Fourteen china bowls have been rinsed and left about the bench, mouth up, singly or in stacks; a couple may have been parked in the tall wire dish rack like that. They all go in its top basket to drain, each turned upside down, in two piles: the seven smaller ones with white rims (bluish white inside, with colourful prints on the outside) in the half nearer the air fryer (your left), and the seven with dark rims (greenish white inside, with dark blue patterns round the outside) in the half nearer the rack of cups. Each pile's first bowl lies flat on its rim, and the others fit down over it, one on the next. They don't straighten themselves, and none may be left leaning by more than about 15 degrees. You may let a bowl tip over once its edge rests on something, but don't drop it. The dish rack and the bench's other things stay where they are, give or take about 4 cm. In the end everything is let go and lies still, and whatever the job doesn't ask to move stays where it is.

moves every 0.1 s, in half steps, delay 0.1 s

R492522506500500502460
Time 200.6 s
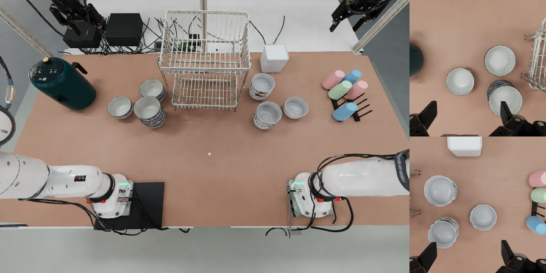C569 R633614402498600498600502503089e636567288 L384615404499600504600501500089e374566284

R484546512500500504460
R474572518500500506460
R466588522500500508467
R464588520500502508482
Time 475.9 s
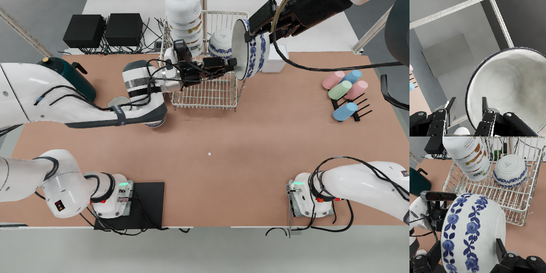C569 R531573343456582537588533533076e630570235 L525601353598481509487410459040e381564273

R508500504 L476504498
R520502504498498496490 L450510496
R532504502496496494490 L426512490
R544508496494488488490 L406516488500502504500
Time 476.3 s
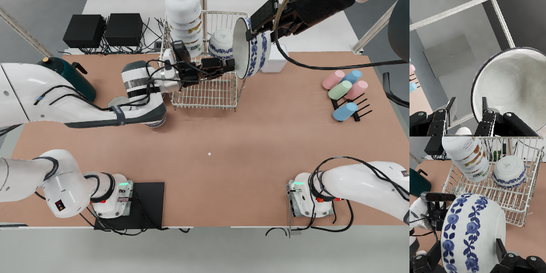C569 R532573344456582537589533533076e630570235 L522603354598482510488409459040e380564273

R552512492492484484490 L394520486500502508500
R550510490492482482490 L400518484500502510500
R548512490490480480490 L404524486498502514500
R546514492490478476490 L408532490498502518500
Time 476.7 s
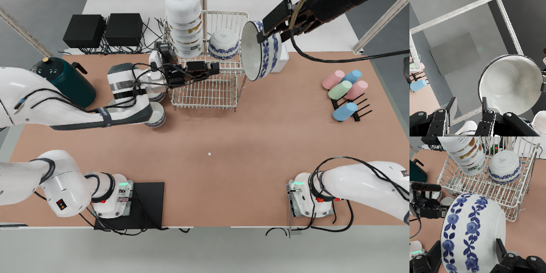C569 R541574343459586531588529538076e631569236 L508609355599488510493409459040e372563268

R548516496490476472490 L408540496498502522500
R534514504492480476490 L428530498498500518500
R530514508494480476490 L430532502498500522500
R530516512494478474490 L430538502496500526500
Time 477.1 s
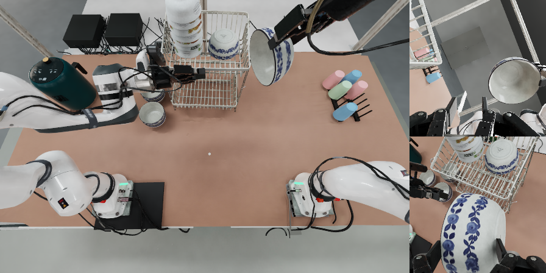C569 R547575341465590524586521546076e632568239 L497615356600499509502408461040e367563264

R534516510494476470490 L424546506496502530500
R528512510494480476490 L434534506498500522500
R526512514494480476490 L432534506498500522500
R526514518496478474490 L430540506498500524500
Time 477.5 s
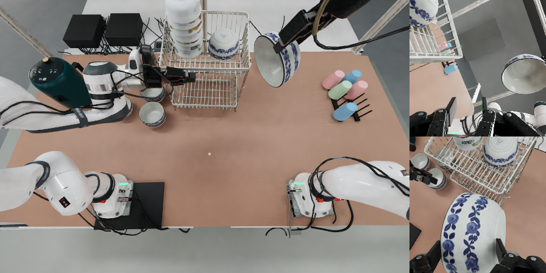C569 R551577341472594520583514553076e632567243 L489622357599512508514408462040e364563262

R528516518496476470490 L424548508496500530500
R520512518498480474490 L436534506498500524500
R516512520498480474490 L434534506498498524500
R514514522500478472490 L430538506498500524500
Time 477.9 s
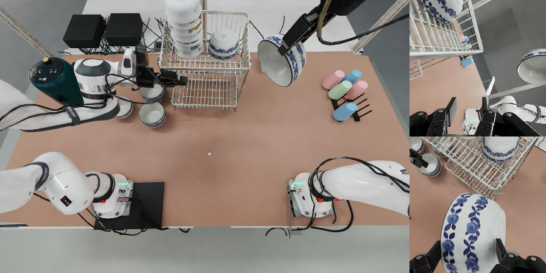C569 R555579343480597516578506562076e631566248 L478631360596527506527411464040e363564260

R516516524500476468490 L422546508498500528500
R512512520500480474490 L436534506498500522500
R508512524500480474490 L434534506498500522500
R508512528502478472490 L434536506498500524500
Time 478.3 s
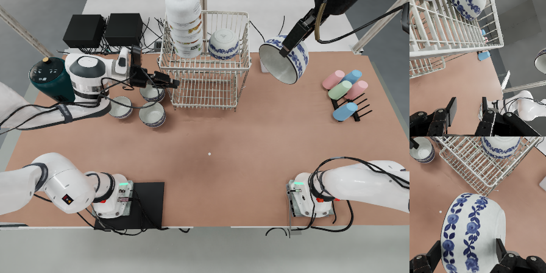C569 R556581345489598515572498569076e630565253 L469638362592539506538415465040e362564259

R510514530504476470490 L426544508498500528500
R506512526502480474490 L438532506498500522500
R504512528504480476490 L438534506498500524500
R502512532506478474490 L436538506498502526500
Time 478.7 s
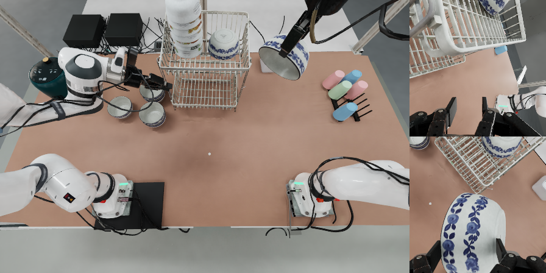C569 R557583348498599517564488576076e628565257 L458646364585552505551421466040e363564258

R502514538508476474490 L428546508498502528500
R500512530506480478490 L442534508498500522500
R496512536510480480490 L442538508496500522500
R494512542514478480490 L440546510496502526500
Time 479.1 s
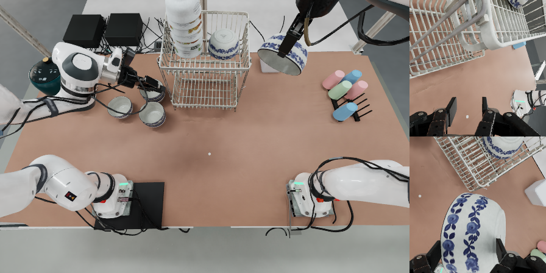C569 R557585352505598520554481582076e627564260 L448653366577563504561428467040e363564258

R490514550516474480490 L432554512496504530500
R492514540514478482490 L446544512496504524500
R488520544516478482490 L446548514494502524500
R488524548518476482490 L444550516494502526500
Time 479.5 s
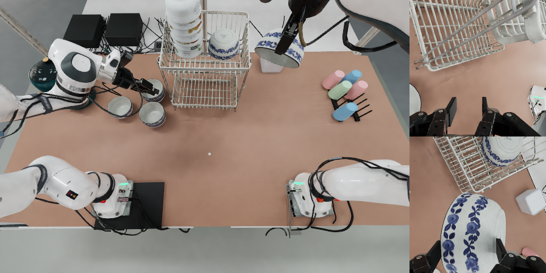C569 R556586357508596526545473585076e626564262 L439659367569572503569436467040e364564258

R484526554522474482490 L436556518494504530500
R488524544518478484490 L450544518496504526500
R486524548520478486490 L448544522496502526500
R482524552522476486490 L444546526496502528500
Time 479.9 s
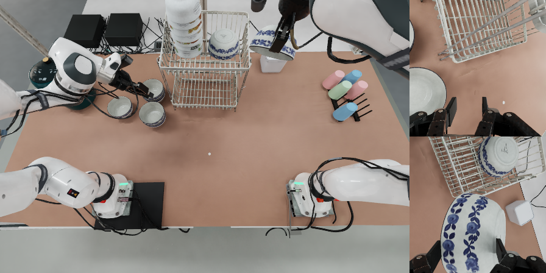C569 R553588363509593535534465587076e626564262 L430667368558581501577445468040e366563260

R480524558526474486490 L436552530494502532500
R486522546522478486490 L450542528496502526500
R484524548522478486490 L448546530496502526500
R480522552524478488490 L444550532496502528500
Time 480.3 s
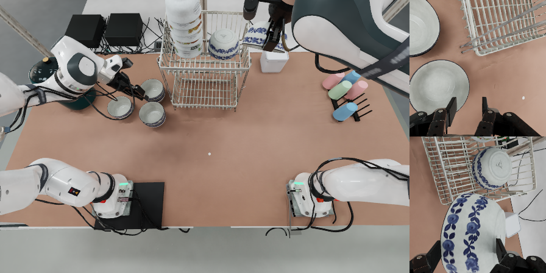C569 R548591371506590544524456587076e626564262 L420674369547588499584455469040e368563264

R474522560528474488490 L434556534498502532500
R480520548522480488490 L448544532498502526500
R474522554524478488490 L452548532498502524500
R466524562526476490490 L450554532498502526500
